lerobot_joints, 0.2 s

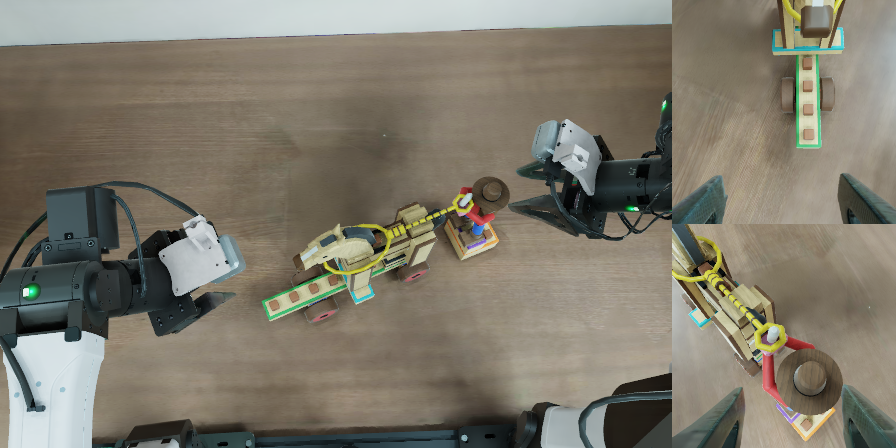R joints -19 89 88 -85 -49 -84, 302 -213 265, 28 70 -66, 93 -38 -1, 44. L joints 4 63 65 -75 35 68, 215 171 230, 29 -55 -79, -92 -39 -6, 53. Camera 29 31 896, 35 -1 -94, -3 -100 0
{"right_j1.pos": -19.0, "right_j2.pos": 88.6, "right_j3.pos": 87.7, "right_j4.pos": -84.7, "right_j5.pos": -48.8, "right_j6.pos": -84.3, "right_grip.pos": 47, "left_j1.pos": 3.8, "left_j2.pos": 63.4, "left_j3.pos": 65.1, "left_j4.pos": -74.9, "left_j5.pos": 34.7, "left_j6.pos": 68.2, "left_grip.pos": 56}

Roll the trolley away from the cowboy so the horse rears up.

{"right_j1.pos": -17.5, "right_j2.pos": 96.4, "right_j3.pos": 92.7, "right_j4.pos": -86.9, "right_j5.pos": -45.3, "right_j6.pos": -92.8, "right_grip.pos": 47, "left_j1.pos": 3.5, "left_j2.pos": 62.2, "left_j3.pos": 56.6, "left_j4.pos": -68.4, "left_j5.pos": 35.7, "left_j6.pos": 68.8, "left_grip.pos": 57}
